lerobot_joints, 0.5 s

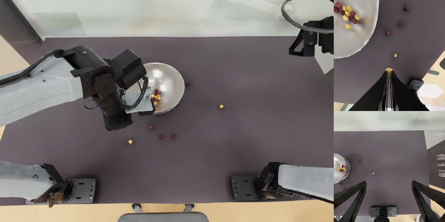R joints -14 78 99 -84 -6 -12, 279 -357 310, 47 0 -88, 0 -100 0, 98. L joints -45 87 68 -69 1 28, 183 119 121, 1 -4 -100, -96 -29 0, 8. Camera -33 -2 617, 45 -2 -89, -2 -100 1
{"right_j1.pos": -13.5, "right_j2.pos": 77.9, "right_j3.pos": 99.2, "right_j4.pos": -84.0, "right_j5.pos": -6.3, "right_j6.pos": -11.6, "right_grip.pos": 100, "left_j1.pos": -45.4, "left_j2.pos": 86.6, "left_j3.pos": 67.7, "left_j4.pos": -69.0, "left_j5.pos": 1.3, "left_j6.pos": 27.8, "left_grip.pos": 8}

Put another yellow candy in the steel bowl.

{"right_j1.pos": -13.5, "right_j2.pos": 77.9, "right_j3.pos": 99.2, "right_j4.pos": -84.0, "right_j5.pos": -6.3, "right_j6.pos": -11.6, "right_grip.pos": 100, "left_j1.pos": -42.0, "left_j2.pos": 96.0, "left_j3.pos": 80.3, "left_j4.pos": -70.9, "left_j5.pos": 2.3, "left_j6.pos": 31.2, "left_grip.pos": 7}
